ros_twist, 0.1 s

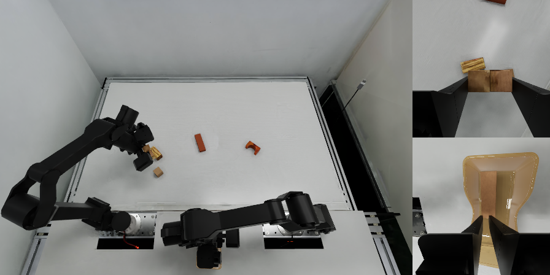R -65 -9 68, -9 -19 -98, 2 98 -19, 9. L 246 249 100, 17 -29 -94, -87 -50 0, 53. Camera -119 10 828, 51 0 -86, 0 -100 0

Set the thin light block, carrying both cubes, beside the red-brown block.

right_twist: {linear: {x: -0.012, y: -0.019, z: -0.124}, angular: {x: 0.00, y: 0.00, z: 0.00}}
right_gripper: {position: 0.010}
left_twist: {linear: {x: 0.000, y: 0.000, z: 0.000}, angular: {x: 0.00, y: 0.00, z: 0.00}}
left_gripper: {position: 0.013}
